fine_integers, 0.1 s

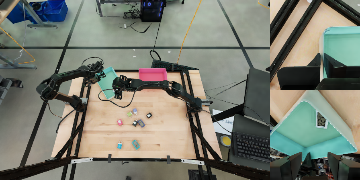R 143 162 122, 35 61 -71, -94 22 -27, 44. L 224 347 75, 28 13 -95, 55 -83 5, 3. Camera -251 6 929, 42 1 -91, 1 -100 -1
14250,16222,12151,-15793,17886,3113,4356,22436,34653,7487,-29298,-8880,-4721,302

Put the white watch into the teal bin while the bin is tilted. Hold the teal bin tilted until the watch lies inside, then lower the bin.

14250,16222,12151,-15816,17881,3110,4460,22796,34939,6109,-29635,-9002,-3748,0
